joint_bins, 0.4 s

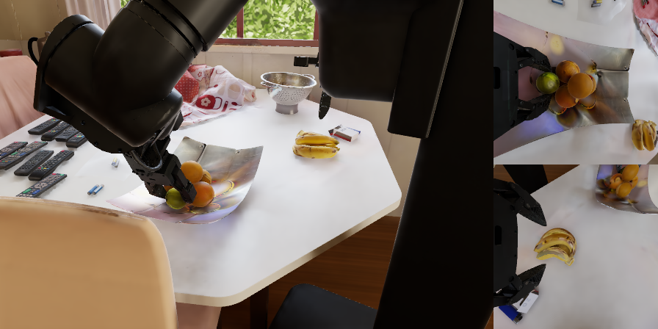R joints -3 -93 58 -103 -79 25 17, 163 -443 99, 1 32 -95, 30 -90 -31, 95. L joints -32 42 -69 -99 13 42 -31, 351 83 43, 8 -43 -90, -98 -19 0, 55. Camera -160 646 547, 43 -77 -48, -87 -48 0

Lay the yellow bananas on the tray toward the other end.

128 135 127 130 132 132 124 255 128 128 128 128 128 128 128 36
